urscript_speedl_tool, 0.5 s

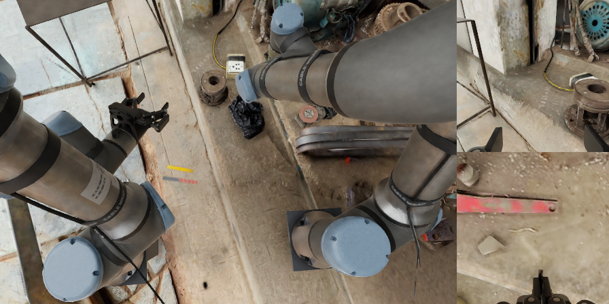R 205 813 489, 15 98 9, 59 -1 -80, 6. L -202 752 359, 36 37 86, 92 0 -39, 81. Camera 909, 4 97 25, 100 -4 0

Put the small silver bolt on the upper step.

speedl(in_tool([-0.084, -0.071, 0.072, 0.10, 0.00, -0.57]), a=5) # right
rq_move(254) # right
speedl(in_tool([0.000, 0.000, 0.000, 0.00, 0.00, 0.00]), a=5) # left
rq_move(19) # left
